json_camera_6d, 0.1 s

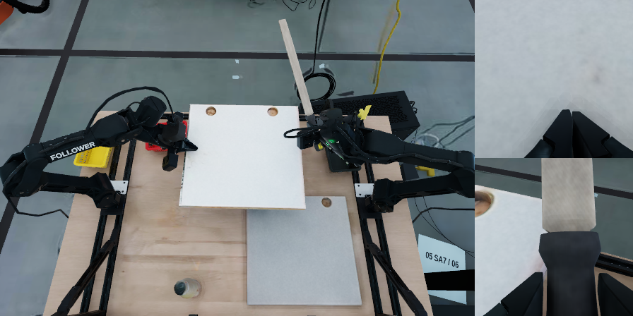R 236 -107 895, -33 -50 80, 93 -30 20, 25. L -138 -31 898, 77 27 59, 0 91 -41, 0. Camera 1025, 0 -41 -91
{"right": {"position": [0.236, -0.107, 0.895], "rotation": [-0.140, -0.817, -0.560, 0.934, -0.296, 0.198], "gripper": 0.025}, "left": {"position": [-0.138, -0.031, 0.898], "rotation": [0.642, -0.314, -0.699, -0.002, 0.912, -0.411], "gripper": 0.000}}

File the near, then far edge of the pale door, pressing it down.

{"right": {"position": [0.238, -0.095, 0.871], "rotation": [-0.181, -0.782, -0.596, 0.866, -0.414, 0.280], "gripper": 0.000}, "left": {"position": [-0.139, -0.030, 0.901], "rotation": [0.658, -0.316, -0.683, 0.005, 0.909, -0.416], "gripper": 0.000}}
